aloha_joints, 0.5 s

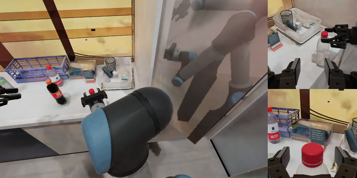R joints -153 -61 127 -233 -96 2, 511 129 508, 92 34 -21, 35 -94 0, 65. L joints -150 -105 115 -112 -148 76, 385 389 683, 53 -67 -52, -79 -62 0, 35. Camera -8 -58 1094, 66 -8 -75, -12 -99 0
[-2.614, -1.832, 2.003, -1.955, -2.582, 1.318, 0.42, -2.675, -1.067, 2.215, -4.073, -1.684, 0.028, 0.76]

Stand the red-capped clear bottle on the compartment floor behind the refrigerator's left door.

[-2.614, -1.832, 2.003, -1.955, -2.582, 1.318, 0.42, -2.675, -1.067, 2.214, -4.071, -1.685, 0.028, 0.29]
